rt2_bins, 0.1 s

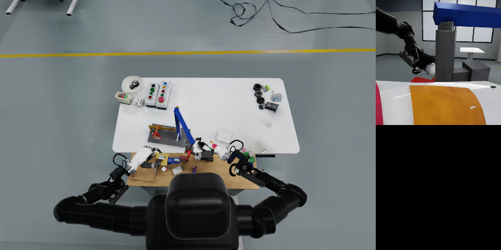R 319 -1 287, -19 98 9, 98 19 2, 31, tips -71 110 181, -80 170 200, -69 120 144, -87 119 134, -108 124 126. L 307 175 149, -11 -88 -47, 98 -16 7, 64, tips -1 129 174, 1 212 181, 17 144 132, 32 153 122, 53 161 116. Camera -15 8 1237, 44 1 -90, 1 -100 -1

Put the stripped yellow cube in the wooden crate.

0 128 128 128 128 128 128 217 128 128 128 128 128 128 128 128 128 128 128 128 128 128 128 129 132 127 126 128 130 123 128 128 128 128 128 128 128 128 128 128 128 128 128 128 128
